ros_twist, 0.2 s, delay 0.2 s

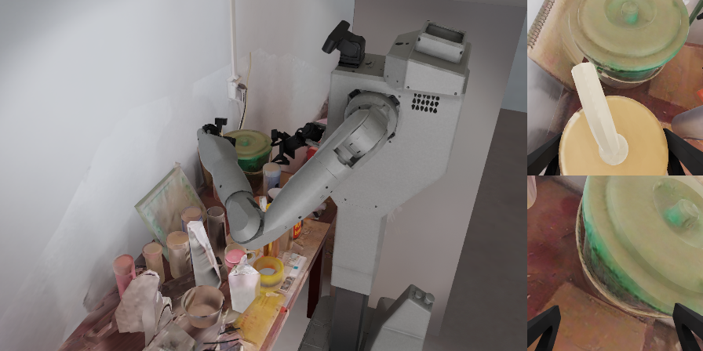R 439 -235 187, 78 2 -63, 32 -87 37, 90. L 573 -34 290, 13 -70 -70, -98 -19 1, 75. Camera -231 1540 1373, 31 -77 -56, -93 -37 0

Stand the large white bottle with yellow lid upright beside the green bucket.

right_twist: {linear: {x: 0.000, y: 0.000, z: 0.000}, angular: {x: 0.00, y: 0.00, z: 0.00}}
right_gripper: {position: 0.089}
left_twist: {linear: {x: 0.109, y: -0.058, z: -0.060}, angular: {x: -0.01, y: 0.01, z: 0.23}}
left_gripper: {position: 0.059}
